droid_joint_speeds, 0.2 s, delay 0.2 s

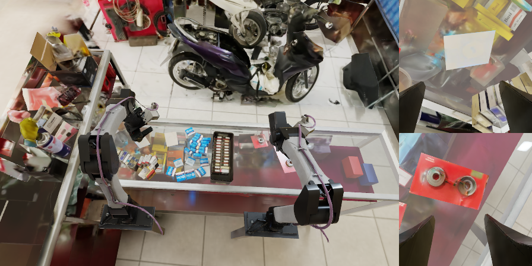R joints 6 84 65 -54 45 54, 294 -377 156, 27 -68 -68, -84 -51 17, 58. L joints 3 109 85 -59 11 60, 370 326 91, 14 -19 -97, -85 -53 -2, 87. Camera -104 10 1003, 47 1 -88, 5 -100 1

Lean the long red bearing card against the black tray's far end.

[0.16, 0.29, -0.40, 0.30, 0.53, 0.73, 0.34, 0.01, -0.01, -0.03, 0.03, 0.00, 0.01, 0.00]
